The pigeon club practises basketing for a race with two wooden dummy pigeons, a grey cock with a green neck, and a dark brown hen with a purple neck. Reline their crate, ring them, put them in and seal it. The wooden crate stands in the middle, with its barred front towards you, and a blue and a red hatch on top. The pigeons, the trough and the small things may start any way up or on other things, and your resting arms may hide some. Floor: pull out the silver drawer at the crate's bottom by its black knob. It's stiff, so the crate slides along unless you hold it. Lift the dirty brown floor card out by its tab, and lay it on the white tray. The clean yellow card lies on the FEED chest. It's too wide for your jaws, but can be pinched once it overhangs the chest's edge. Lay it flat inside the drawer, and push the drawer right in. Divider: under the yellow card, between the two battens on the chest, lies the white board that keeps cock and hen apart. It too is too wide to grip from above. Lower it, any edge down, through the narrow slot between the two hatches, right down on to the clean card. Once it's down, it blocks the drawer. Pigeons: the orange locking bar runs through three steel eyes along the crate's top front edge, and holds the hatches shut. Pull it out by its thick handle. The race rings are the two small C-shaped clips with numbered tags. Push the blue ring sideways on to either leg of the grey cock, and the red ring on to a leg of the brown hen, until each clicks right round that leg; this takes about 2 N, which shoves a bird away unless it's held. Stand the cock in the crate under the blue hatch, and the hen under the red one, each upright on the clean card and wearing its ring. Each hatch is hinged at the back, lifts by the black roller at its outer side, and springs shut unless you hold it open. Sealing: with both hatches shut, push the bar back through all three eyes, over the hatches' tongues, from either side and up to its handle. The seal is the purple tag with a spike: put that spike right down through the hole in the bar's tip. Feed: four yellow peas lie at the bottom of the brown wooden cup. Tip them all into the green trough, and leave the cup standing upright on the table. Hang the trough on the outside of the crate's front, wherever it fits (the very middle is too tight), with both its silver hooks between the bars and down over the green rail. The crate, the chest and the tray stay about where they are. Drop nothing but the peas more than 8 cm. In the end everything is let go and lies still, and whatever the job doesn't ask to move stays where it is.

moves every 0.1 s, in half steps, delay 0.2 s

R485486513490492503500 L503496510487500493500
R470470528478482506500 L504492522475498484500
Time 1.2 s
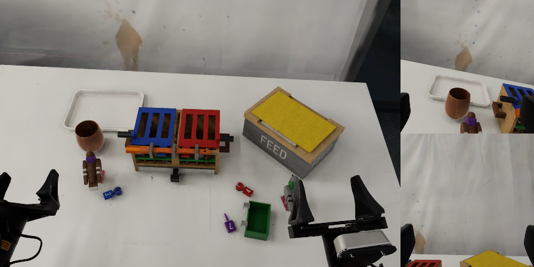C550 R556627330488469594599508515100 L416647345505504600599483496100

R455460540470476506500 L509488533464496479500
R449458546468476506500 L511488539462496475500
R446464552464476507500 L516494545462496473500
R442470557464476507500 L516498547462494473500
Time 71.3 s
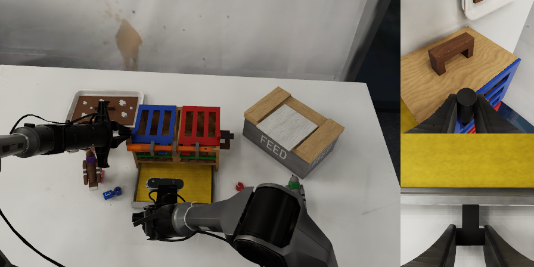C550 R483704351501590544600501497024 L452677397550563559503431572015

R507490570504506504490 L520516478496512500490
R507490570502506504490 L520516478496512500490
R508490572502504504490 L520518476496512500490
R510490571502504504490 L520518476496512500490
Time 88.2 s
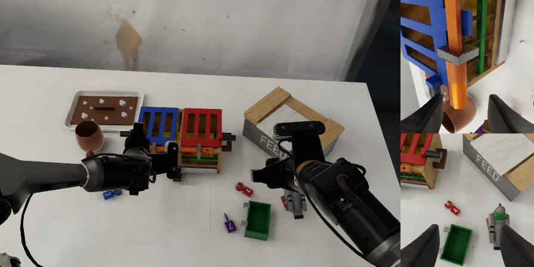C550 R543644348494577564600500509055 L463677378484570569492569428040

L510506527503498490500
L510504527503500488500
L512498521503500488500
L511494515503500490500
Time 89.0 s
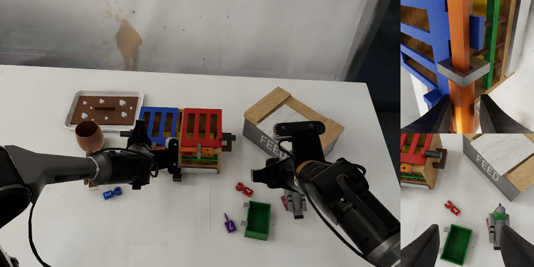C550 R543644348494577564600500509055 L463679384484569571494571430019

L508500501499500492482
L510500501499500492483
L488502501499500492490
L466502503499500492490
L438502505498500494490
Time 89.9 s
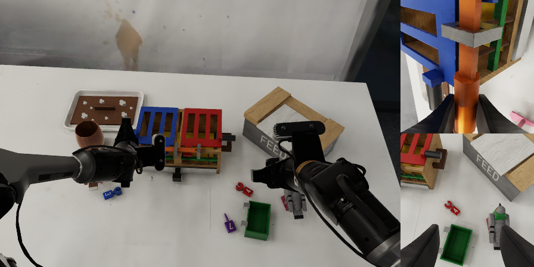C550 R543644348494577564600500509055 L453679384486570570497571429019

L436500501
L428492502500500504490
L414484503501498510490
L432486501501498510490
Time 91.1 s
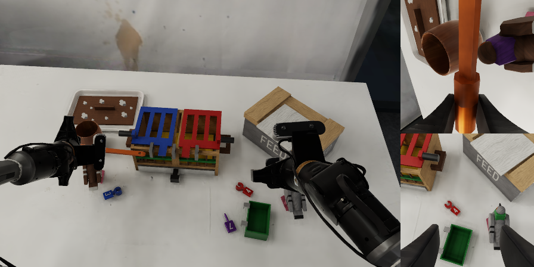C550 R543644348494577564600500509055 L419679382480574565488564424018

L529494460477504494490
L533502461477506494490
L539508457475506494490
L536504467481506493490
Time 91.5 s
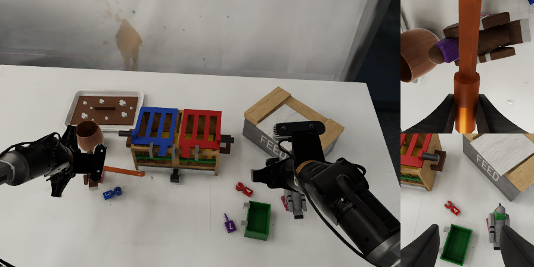C550 R543644348494577564600500509055 L421681371481585549483546413018

L537512461477506494490
L541520455472506496490
L535516465478506496490
L537522461476504496490
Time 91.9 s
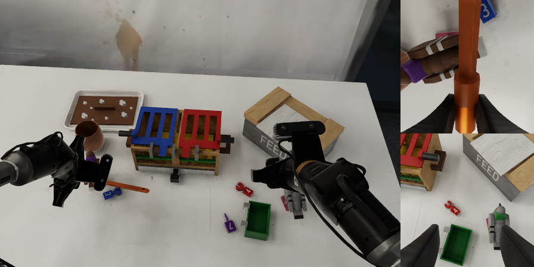C550 R543644348494577564600500509055 L426685362483592535478531407018

L537528459474504496490
L537528463476504496490
L534528471482502495490
L529526480486502495490
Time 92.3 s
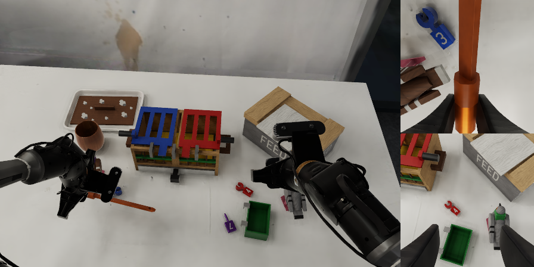C550 R543644348494577564600500509055 L430691354482597519474514404018

L525524486490500495490
L521520488492500495490
L519518490494500494490
L518514495496500494490
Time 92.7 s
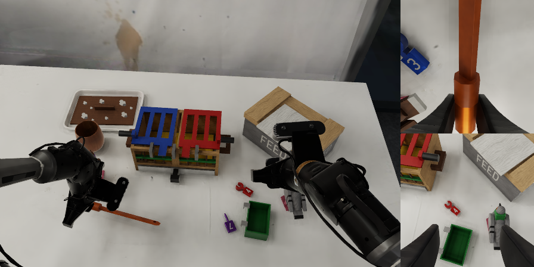C550 R543644348494577564600500509055 L433695350482598510472505404018

L518512497
L518512499500498494490
L518512499500498494490
L518512499498498494490
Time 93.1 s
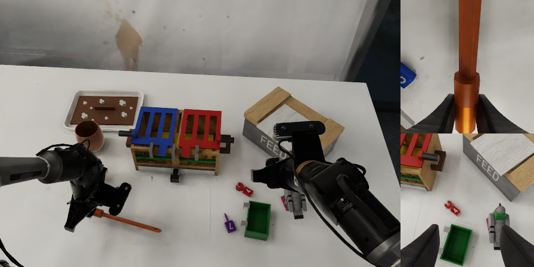C550 R543644348494577564600500509055 L433698347481598506470500405018

L516506503502498494490
L515502507504496494490
L515500509503496492490
L515498509503496492490
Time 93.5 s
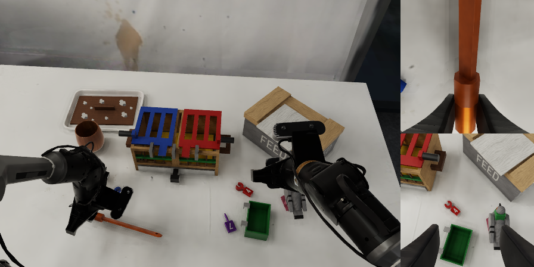C550 R543644348494577564600500509055 L434699346480598504470497405018

L515498509505496492490
L513498511506496494490
L513498511506496494490
L513498511506496494490
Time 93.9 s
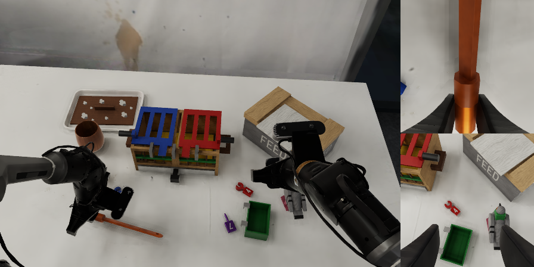C550 R543644348494577564600500509055 L434700346481598503470497405018

L513498511506498494490
L513498511506498494490
L513496511506496494490
L511496511506496494490
L511498511506496494490
R495522508494488496476 L509510511506496496490
R491546519485476491476 L507522513508494499490
R486562527481466487488 L509524511508494499490
R482572527477460488500 L509518513508494497490
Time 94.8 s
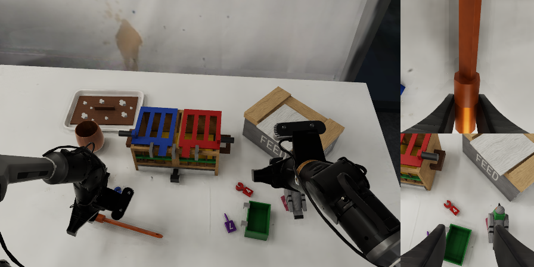C550 R543646349493579561599499513032 L434701345480598503471496404018

R482576527477458488500 L511512513508496495490
R482574527477458488500 L509510513506496496490
R482572527479460488500 L511506513506496496490
R482568529481460487500 L511502511506496496490
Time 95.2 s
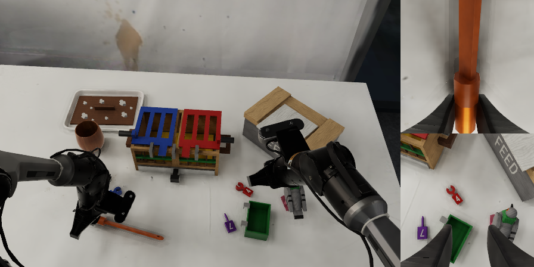C550 R541659353487588546594495535032 L434704346479598504472497404018

R482564531481460487500 L511500511506496494527
R483562533481460487500 L511498513506498494527
R484562531481462489500 L511498513506498494520
R486564529481462489500 L511498511506498494500
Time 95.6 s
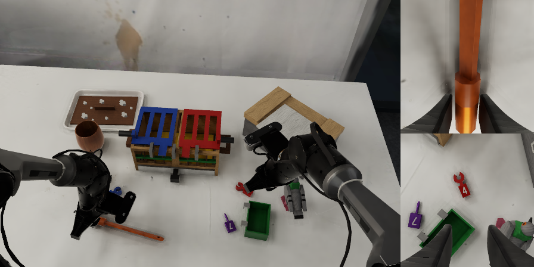C550 R538672358486594530583495555032 L434705346478598504472497404041

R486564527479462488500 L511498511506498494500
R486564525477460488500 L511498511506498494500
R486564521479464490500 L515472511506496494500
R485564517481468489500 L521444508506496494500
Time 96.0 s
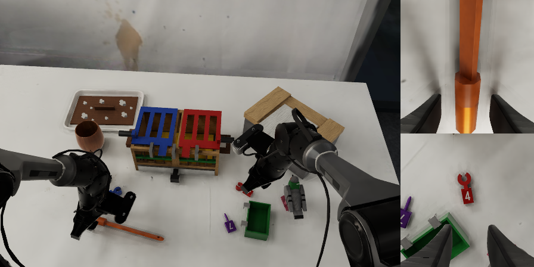C550 R536683363488598516570497572032 L434705346478598504472497404043

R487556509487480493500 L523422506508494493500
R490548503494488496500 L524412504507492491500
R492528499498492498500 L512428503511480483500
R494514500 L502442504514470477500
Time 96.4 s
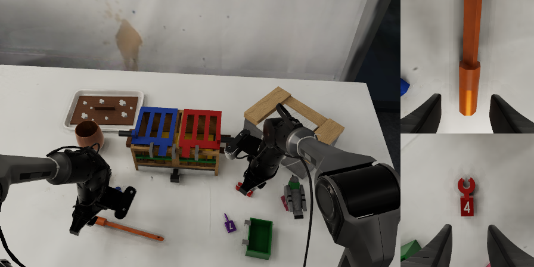C550 R535693366490599506561502579032 L435696346478597505473499404043

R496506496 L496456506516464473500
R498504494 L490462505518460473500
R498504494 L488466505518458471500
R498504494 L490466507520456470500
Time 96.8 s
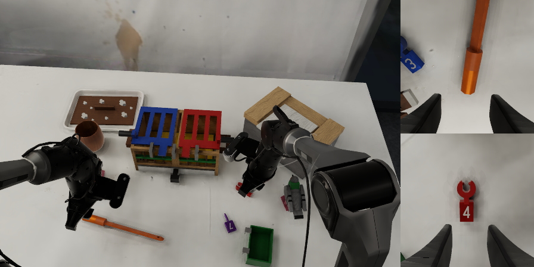C550 R535694367490599506561501580032 L434688346487599509487507401043

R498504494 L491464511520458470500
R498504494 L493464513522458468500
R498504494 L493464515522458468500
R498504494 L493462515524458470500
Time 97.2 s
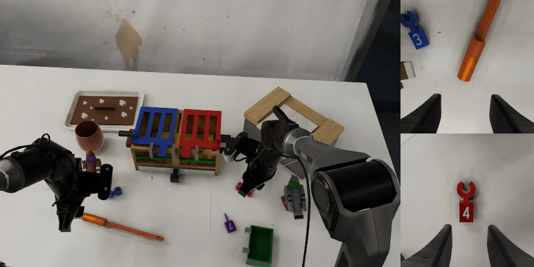C550 R535694367490599506560501580032 L431684345496599513509514401043

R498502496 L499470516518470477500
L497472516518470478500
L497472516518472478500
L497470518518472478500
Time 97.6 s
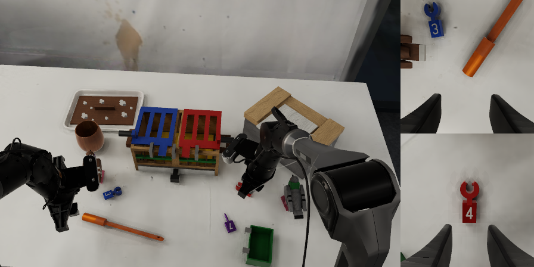C550 R534695366490599506559501581032 L429681345504598519527518405043

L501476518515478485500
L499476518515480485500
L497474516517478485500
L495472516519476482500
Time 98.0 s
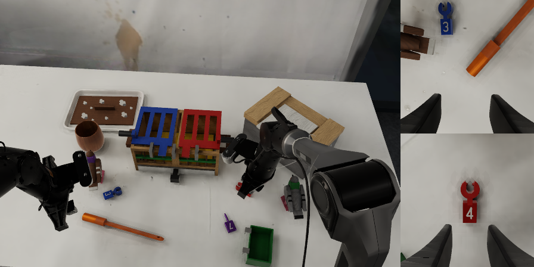C550 R534695366490599506559501581032 L428679345507597523538519409043

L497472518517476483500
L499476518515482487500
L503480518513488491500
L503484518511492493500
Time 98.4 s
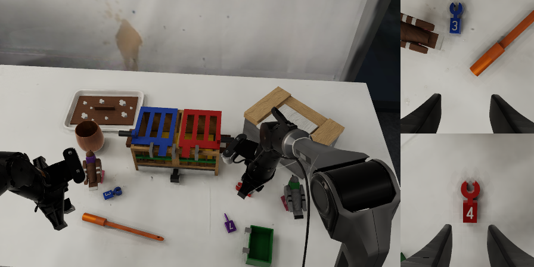C550 R534695366490599506559501581032 L427677345510595528547520414043

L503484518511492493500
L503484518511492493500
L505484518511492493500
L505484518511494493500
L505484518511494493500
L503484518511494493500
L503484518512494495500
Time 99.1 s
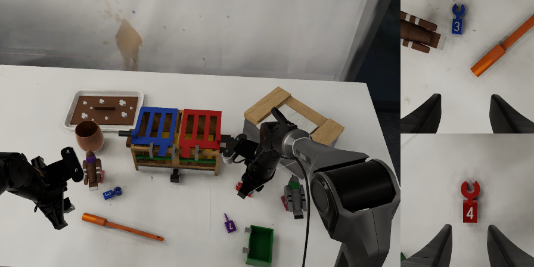C550 R534695366490599506559501581032 L427677345511595528548520415043

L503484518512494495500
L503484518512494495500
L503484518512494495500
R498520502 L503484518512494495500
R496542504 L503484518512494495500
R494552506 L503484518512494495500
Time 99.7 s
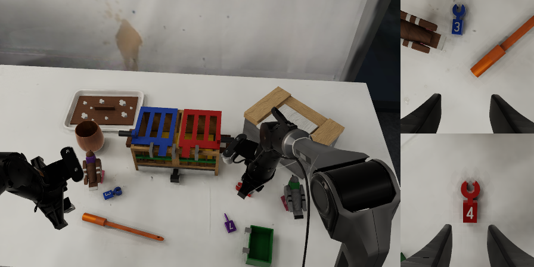C550 R534695366490599506559501581032 L427677345511595528549519415043

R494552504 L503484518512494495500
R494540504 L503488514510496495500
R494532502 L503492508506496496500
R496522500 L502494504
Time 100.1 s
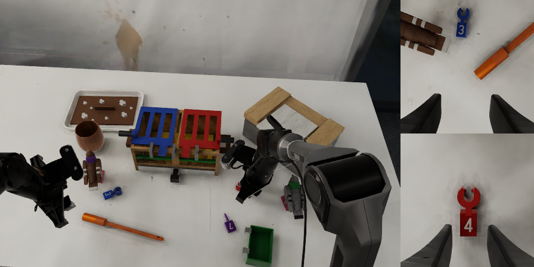C550 R534703367491599506559500581032 L427675347512594532550522416043

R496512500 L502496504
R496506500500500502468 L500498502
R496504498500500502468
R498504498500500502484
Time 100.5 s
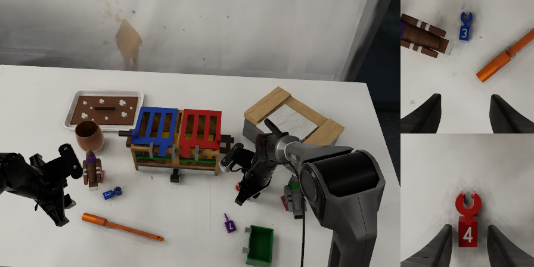C550 R534705367491599507559500581016 L427675347512594533551522417043

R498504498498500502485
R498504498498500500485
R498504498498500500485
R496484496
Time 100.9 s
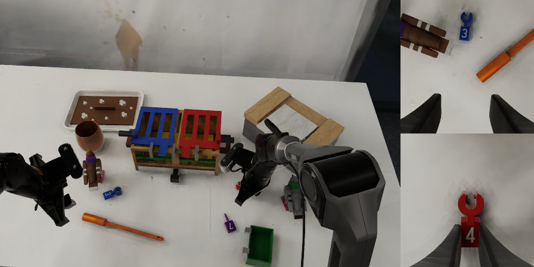C550 R534705367491599507559500581015 L427675347512594533551522417043

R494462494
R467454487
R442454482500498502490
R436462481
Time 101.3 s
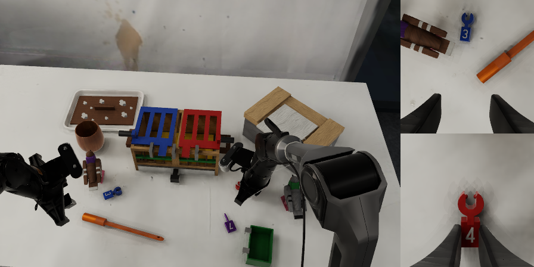C550 R532702366490599506559500581015 L427675347513594533552522417043

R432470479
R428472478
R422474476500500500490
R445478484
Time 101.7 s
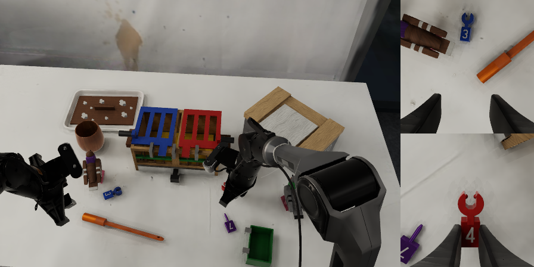C550 R520698362490599506557501582015 L427675347513594533552522417043

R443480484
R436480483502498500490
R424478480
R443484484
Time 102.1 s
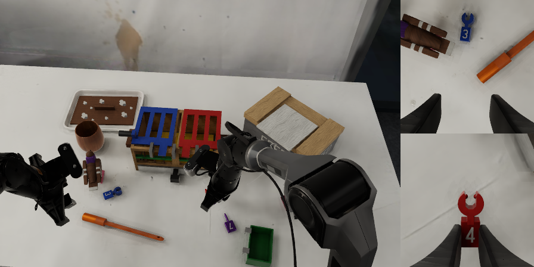C550 R510696358490599507557500582015 L427675347513594533552522417043

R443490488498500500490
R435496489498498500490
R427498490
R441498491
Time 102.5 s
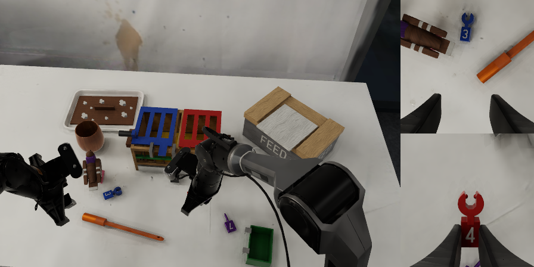C550 R499694355489599507555500583015 L427675347513594533552522417043

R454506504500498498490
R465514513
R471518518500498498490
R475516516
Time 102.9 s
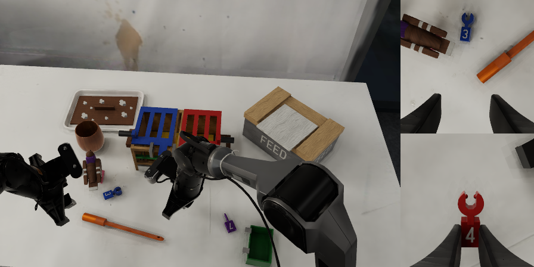C550 R489695354489599506553500585015 L427675347513594533552522417043

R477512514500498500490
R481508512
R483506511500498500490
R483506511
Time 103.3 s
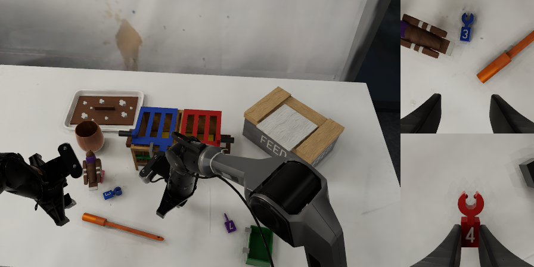C550 R486698356490599506553500585015 L427675347513594533552522417043

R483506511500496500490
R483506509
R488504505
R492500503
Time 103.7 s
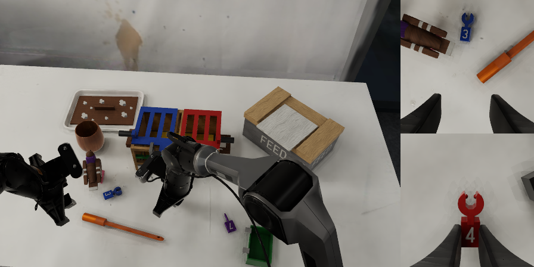C550 R484700358490599506552500585015 L427675347513594533552522417043

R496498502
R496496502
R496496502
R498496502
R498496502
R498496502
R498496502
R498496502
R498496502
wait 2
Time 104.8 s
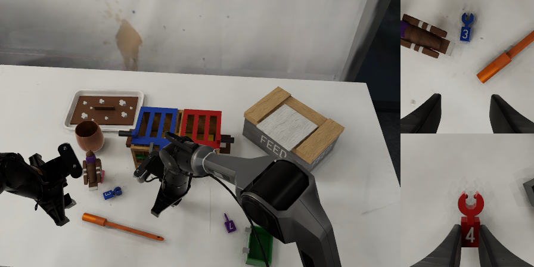C550 R483700358489599506552500586015 L427675347513594533552522417043

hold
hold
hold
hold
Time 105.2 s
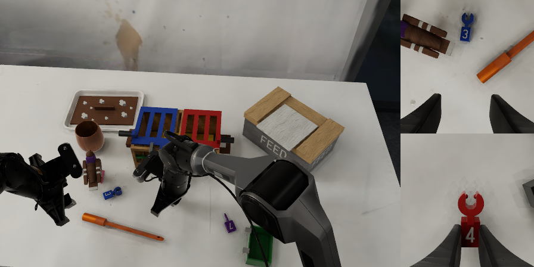C550 R483700358490599506551500586015 L427675347513594533552522417043

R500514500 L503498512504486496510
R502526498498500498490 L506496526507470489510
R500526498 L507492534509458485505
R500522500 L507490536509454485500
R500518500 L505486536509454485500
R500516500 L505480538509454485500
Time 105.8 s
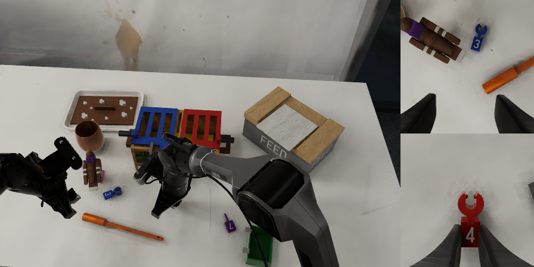C550 R483703358491600504551501586015 L428673352512591541569522431053

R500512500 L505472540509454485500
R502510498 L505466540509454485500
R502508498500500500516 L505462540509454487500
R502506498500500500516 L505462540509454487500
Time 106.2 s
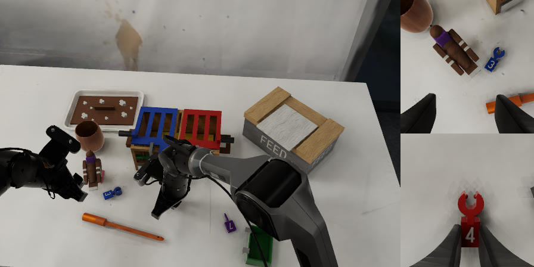C550 R483704358491599505551501586015 L429668358508587549586518452053

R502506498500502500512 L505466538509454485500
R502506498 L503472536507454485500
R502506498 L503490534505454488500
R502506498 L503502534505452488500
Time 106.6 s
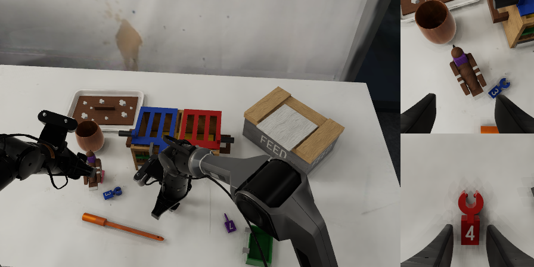C550 R483704358491599505551501586030 L430661365503583556597512477053

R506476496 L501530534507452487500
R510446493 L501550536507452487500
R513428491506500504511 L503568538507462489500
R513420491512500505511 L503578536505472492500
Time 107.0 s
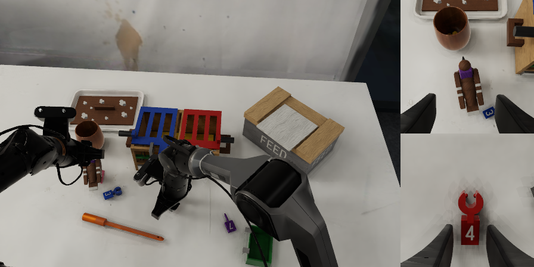C550 R483702358490599505551501586030 L430663371494581559600504505053

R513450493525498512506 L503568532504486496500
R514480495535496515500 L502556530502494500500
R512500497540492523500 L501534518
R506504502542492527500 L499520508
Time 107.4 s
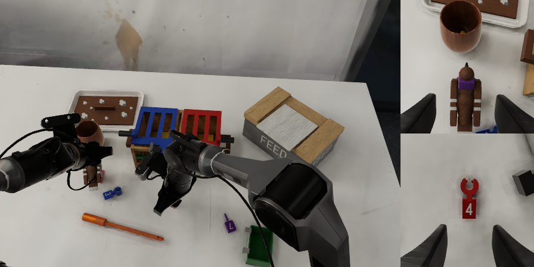C550 R486693356486598515550494586041 L431674376490579560598499518053

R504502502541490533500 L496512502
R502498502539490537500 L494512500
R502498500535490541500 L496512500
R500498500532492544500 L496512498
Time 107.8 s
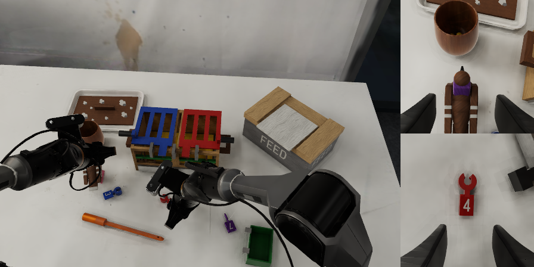C550 R488696355470589534547483587041 L431675377490579561598499518053

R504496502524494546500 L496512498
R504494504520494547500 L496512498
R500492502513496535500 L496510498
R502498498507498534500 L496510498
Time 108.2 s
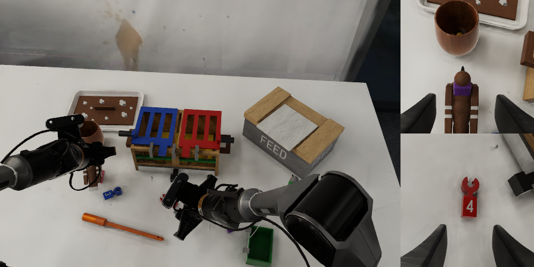C550 R489697354449574544547482586041 L431675377490579561598499518053

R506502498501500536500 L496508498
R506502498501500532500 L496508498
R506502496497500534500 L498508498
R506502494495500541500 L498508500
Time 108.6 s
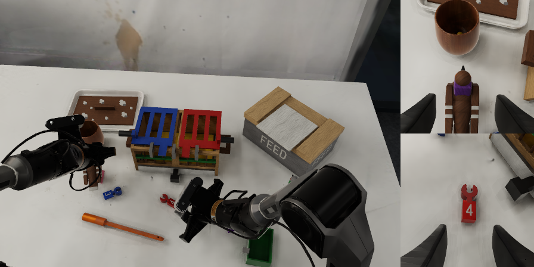C550 R489698354436563545549489586041 L431676377489579561598499518053

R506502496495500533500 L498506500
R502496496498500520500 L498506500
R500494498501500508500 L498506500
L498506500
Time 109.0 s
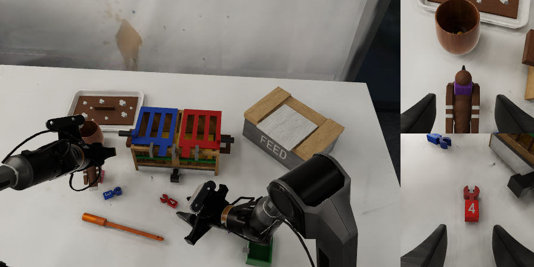C550 R490698353427552543550499586041 L431676377489579560598500518053

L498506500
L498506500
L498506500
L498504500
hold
